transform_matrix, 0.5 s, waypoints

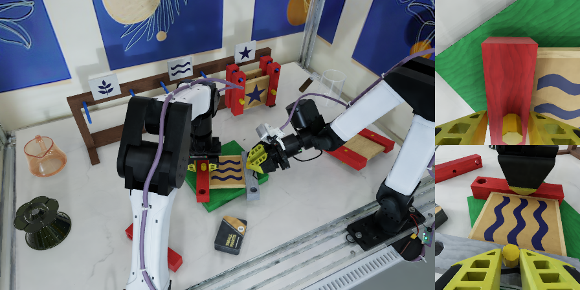R 270 -59 69, 17 91 -38, 98 -18 -1, 14. L 318 66 59, -1 -1 -100, -39 -92 1, 32. Camera -200 257 693, 65 -29 -70, -41 -91 0
right matrix: 0.075 0.983 0.165 0.270 0.373 -0.181 0.910 -0.059 0.925 -0.006 -0.381 0.069; gripper: 0.014
left matrix: 0.923 -0.385 -0.005 0.318 -0.385 -0.923 -0.013 0.066 0.000 0.014 -1.000 0.059; gripper: 0.032

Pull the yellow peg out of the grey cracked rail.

right matrix: 0.058 0.984 0.168 0.271 0.365 -0.178 0.914 -0.059 0.929 0.008 -0.370 0.112; gripper: 0.008
left matrix: 0.923 -0.385 -0.003 0.318 -0.385 -0.923 -0.009 0.067 0.001 0.009 -1.000 0.059; gripper: 0.026
